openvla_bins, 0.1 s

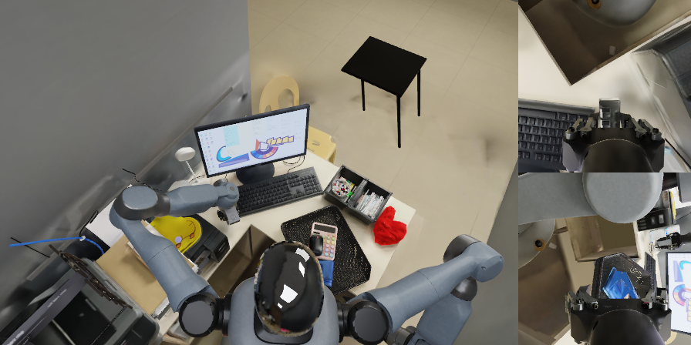R 330 500 1206, -60 -21 77, -31 -83 -46, 80. L -134 205 1434, -4 41 91, -92 34 -20, 37. Camera 1400, -1 -53 -85

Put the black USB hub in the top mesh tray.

128 128 128 128 128 128 198 141 127 126 128 134 135 51
